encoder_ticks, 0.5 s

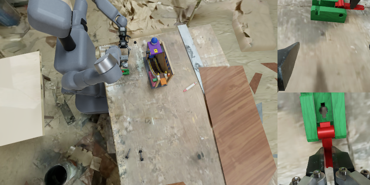R joints 69 81 -99 125 -156 2 46, 253 -3 33, 0 0 -100, 1 -100 0, 11. L joints -54 -10 113 -116 -59 -6 48, 296 124 62, -2 -85 -52, -100 -3 9, 82. Camera 379 -507 1088, 3 26 -96, 100 -8 1
2836,2968,918,3469,279,2073,2574,11,1429,1934,3337,723,1382,1983,2590,82

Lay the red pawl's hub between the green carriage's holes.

2827,2973,913,3469,273,2079,2567,0,1429,1934,3337,723,1382,1983,2590,83
